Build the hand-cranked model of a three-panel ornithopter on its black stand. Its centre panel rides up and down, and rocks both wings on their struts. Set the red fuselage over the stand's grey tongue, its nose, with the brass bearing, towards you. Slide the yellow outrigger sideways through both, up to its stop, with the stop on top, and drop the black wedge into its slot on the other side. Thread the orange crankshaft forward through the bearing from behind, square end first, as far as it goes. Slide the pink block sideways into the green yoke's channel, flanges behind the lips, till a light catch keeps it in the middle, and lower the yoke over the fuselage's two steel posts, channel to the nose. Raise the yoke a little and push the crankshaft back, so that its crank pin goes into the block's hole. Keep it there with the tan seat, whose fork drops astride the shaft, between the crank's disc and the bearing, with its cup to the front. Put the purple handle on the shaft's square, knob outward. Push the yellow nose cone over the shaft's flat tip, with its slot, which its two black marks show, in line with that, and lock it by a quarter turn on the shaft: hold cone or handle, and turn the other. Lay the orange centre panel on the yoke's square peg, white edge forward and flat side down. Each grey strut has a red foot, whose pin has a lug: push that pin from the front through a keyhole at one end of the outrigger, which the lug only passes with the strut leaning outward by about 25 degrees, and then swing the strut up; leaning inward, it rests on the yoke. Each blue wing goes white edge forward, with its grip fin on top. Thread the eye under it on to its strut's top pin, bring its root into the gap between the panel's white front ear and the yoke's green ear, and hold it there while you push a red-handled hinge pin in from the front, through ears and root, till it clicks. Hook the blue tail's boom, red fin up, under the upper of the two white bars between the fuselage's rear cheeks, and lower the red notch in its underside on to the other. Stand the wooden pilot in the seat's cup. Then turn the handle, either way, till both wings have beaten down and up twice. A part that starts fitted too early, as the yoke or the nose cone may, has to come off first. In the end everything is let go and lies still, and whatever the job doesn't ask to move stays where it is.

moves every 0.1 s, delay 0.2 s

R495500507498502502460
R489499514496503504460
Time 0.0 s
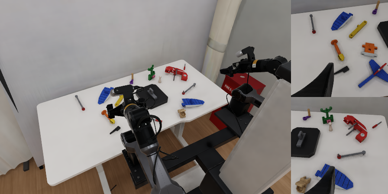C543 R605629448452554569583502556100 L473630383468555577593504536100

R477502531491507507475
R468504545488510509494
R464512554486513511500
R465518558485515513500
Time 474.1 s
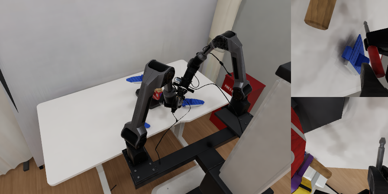C543 R548691452462576448592537487006 L549685446537562569535422551024

L501501503499500499490
L501500503499500499490
L501500503499500499494
L501500503
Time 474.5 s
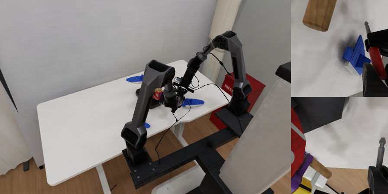C543 R548691452462576448592537487006 L550685446537562569535422551015

L501500502
hold
L500500500500500500491
L500500500500500500491
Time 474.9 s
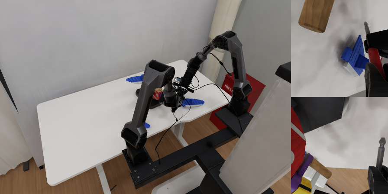C543 R548691452462576448592537487006 L550685447537562569535422552014

L500499500500500500494
L500499500500500500495
L500500500500500500495
hold
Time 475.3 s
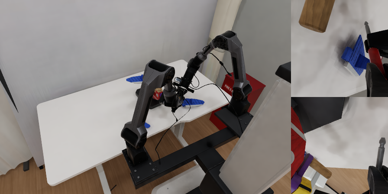C543 R548691452462576448592537487006 L550685447537562569535422552011

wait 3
R499500500500500500514
R500500500500500500511
R500500500500500500507
hold
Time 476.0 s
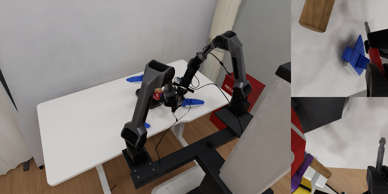C543 R548691452462576448592537487016 L550685447537563569535422552012

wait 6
R502495504
R505490508
R510482513
R513477518
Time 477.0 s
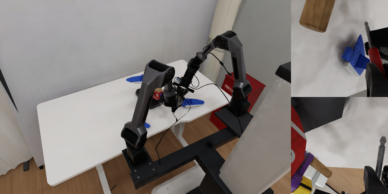C543 R548690452461576447592538487016 L550685447537563569535422552012

R510482516
R507489511
R503496507
R502499505
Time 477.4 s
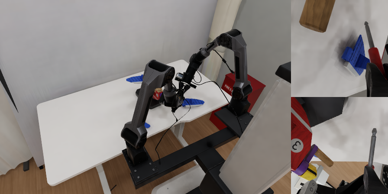C543 R552684456461575447592538487016 L550685447537563569535422552012

R501499506
R500499506
R500500505
R500500505
R501500504
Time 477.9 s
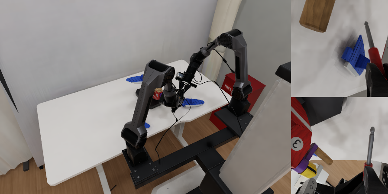C543 R552684456462575447592538487016 L550685447537563569535422552012

R501500503
R500500502
hold
hold
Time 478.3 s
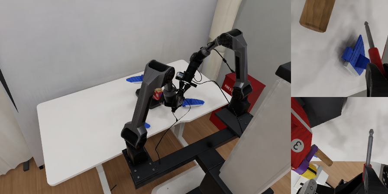C543 R552684457462576448592538487016 L550685447537563569535422552012

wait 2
R506501499501500500500 L498490499501499499490
R512502498502501500500 L496481497
R530508491505502500500 L490461492503498498490
R546514484508502499500 L485446487504498498490
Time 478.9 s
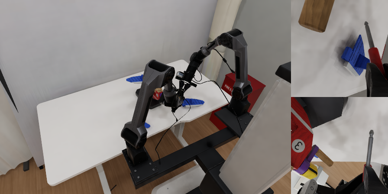C543 R553683457461576448592538487016 L550683447538562569534421552011

R555518476509502498500 L484444496506497496490
R557519471510503498500 L486447508507496495490
R551520469511502496511 L488457529510494492490
R545522469512501494511 L490463547513492491490
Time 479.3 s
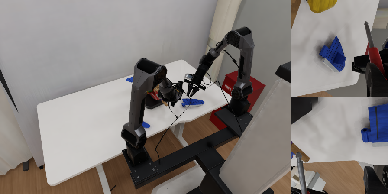C543 R570687450461581456592537488016 L546666447538555575528416547011

R528526479515500489506 L492469546513493491490
R515530488519500485500 L495476537511495492490
R504528498524500484500 L498487520506498496490
R500526502526502484500 L500494509503499498490
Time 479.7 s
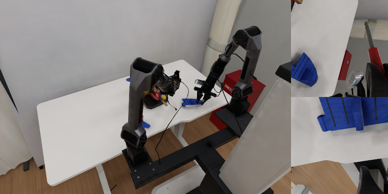C543 R581694443470591469595530495026 L542656460536542584516409539011

R500519506528502487500 L500497503
R502514508529503489500 L500498502
R505508510530502492500 L500498502
R506502512531502494500 L500497502
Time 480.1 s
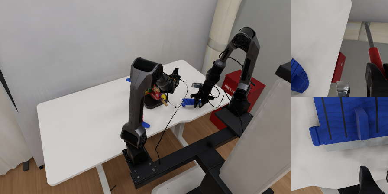C543 R578700444483599499599517504026 L542655462536540584515408537011

R505494513532501497500 L500498502
R504488514532500500500 L500498501
R503481514531499503500
R501476514530498505500
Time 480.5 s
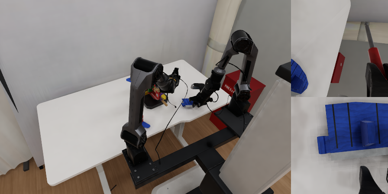C543 R575698448483592536598513512026 L542654463536539585514408537011

R503479512524498505500
R504482511519499504500
R507490509512500501500
R508495507507501499500
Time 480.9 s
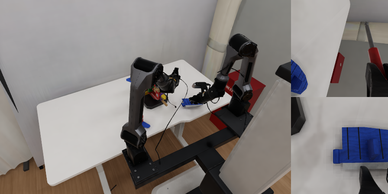C543 R573691450475580554597517519026 L542654463536539585514408536011

R510499506505501497500
R510500506504500497500
R509500506504500497500
R509500506504500497500
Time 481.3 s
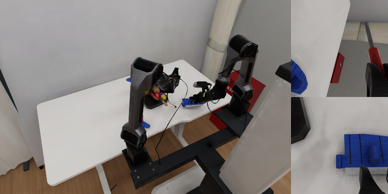C543 R573690450475578557597518518026 L542654463536539585514408536011

R507500504503500498500
R504500503
R502500502
hold
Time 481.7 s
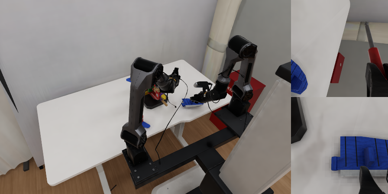C543 R575690452476577559597515519026 L542654463536539585514408536011

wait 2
R499505505
R497510509
R494517515
R491522518
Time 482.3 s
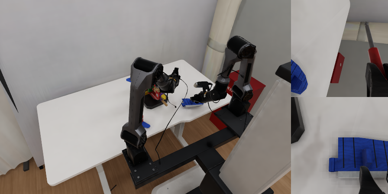C543 R575692453477577560597514519026 L542654463536539585514408536011

R490521516
R487517512
R487511508
R488507505
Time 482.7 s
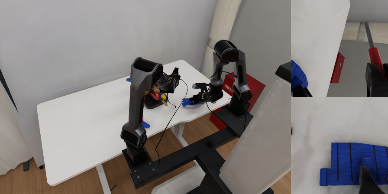C543 R576699459479577560598512518026 L542654463536539585514408536011

R490503503
R491501501
R492500500500500502484
R492500500500500502484
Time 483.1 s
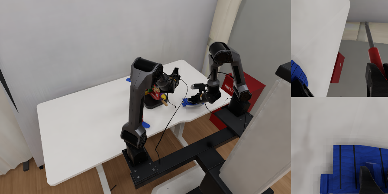C543 R574701460478577560597513519026 L542654463536539585514408536011

R492500500500500502492
R493500500
R494500500
R496500500
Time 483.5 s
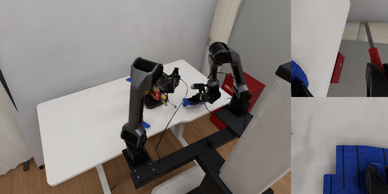C543 R574701460478577560597513519011 L542654463536539585514408536011

R498500500500500500490
R499500500500500500490
R500500499500500500493
R500500500500500500494
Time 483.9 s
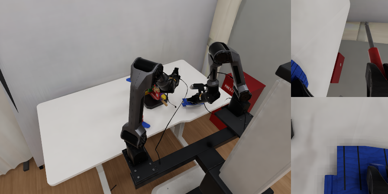C543 R573701460477577560597514519008 L542654463536539585514408536011

R500500500500500500494
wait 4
L501502495501499501490
L502505490502498503490
L498512477504495509490
L493520466505491515490
L482523461505489521490
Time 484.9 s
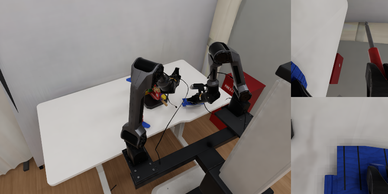C543 R573701460477577560597514519008 L543654461533537587516407533011

L473523460504487524490
L466520464503487526490
L465518468502488527490
L468515478501489527490
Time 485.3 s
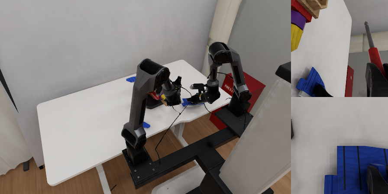C543 R573701460477577560597514519008 L537659448514536592533411530011

L473514486500489527490
L481512492499492522490
L487509495498494517490
L494505497499497510490
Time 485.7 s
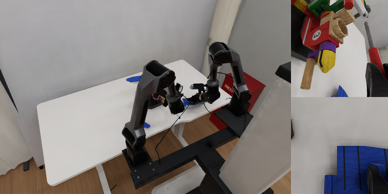C543 R573701460477577560597514519008 L528662443493535593553422533011

L498504497499498505490
L499504497
L500504497
L500503497
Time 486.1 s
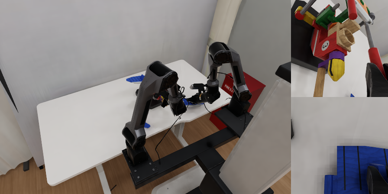C543 R573701460477577560597514519008 L526663443488535593557426535011

L500503497
L500502498
L500502499
hold
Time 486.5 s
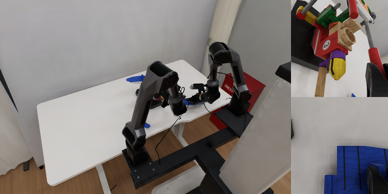C543 R573701460477577560597514519008 L526663443488535593558427536011

hold
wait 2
R500494500
R499489500
R495478502500501502494
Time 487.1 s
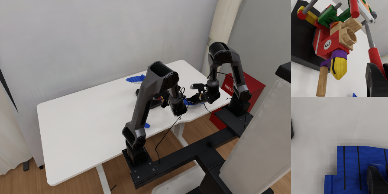C543 R573701460477577560597514519008 L526663443487536593558427536011

R491469503500502505494
R477465507500505512494
R464464511500508518494
R455461517500511524494
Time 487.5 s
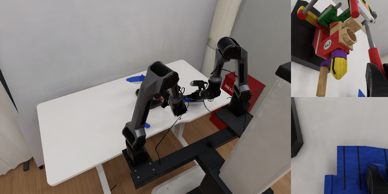C543 R569692461474575561597520516008 L526663443487536593558427536011

R452457520500512527494
R454452523500513529494
R457448525500514530494
R461442528501513530494
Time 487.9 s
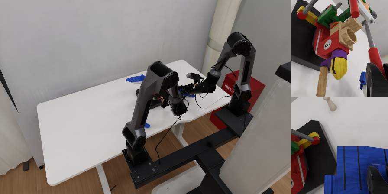C543 R553680467462566565589546504008 L526663443487536593558427536011

R465438530502513530494
R470434530502513531494
R473431530502512531494
R479427530503512530494
